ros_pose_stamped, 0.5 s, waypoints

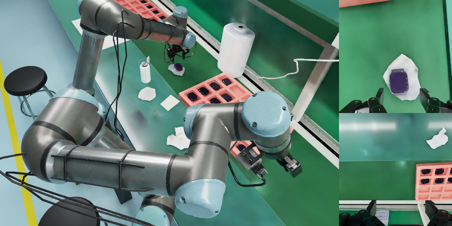R 370 -326 417, 48 -2 -88, 2 100 -2, 87. L 598 531 63, 0 3 -100, -99 11 0, 66. Camera -53 -460 1011, 32 54 -78, 86 -51 0
right_pose: {position: {x: 0.3696, y: -0.3259, z: 0.4170}, orientation: {x: 0.009, y: 0.969, z: -0.011, w: 0.247}}
right_gripper: {position: 0.0871}
left_pose: {position: {x: 0.5983, y: 0.5309, z: 0.0627}, orientation: {x: -0.667, y: 0.745, z: 0.012, w: 0.012}}
left_gripper: {position: 0.0665}

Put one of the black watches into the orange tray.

left_pose: {position: {x: 0.6008, y: 0.5254, z: 0.0099}, orientation: {x: -0.706, y: 0.706, z: 0.045, w: 0.043}}
left_gripper: {position: 0.0662}
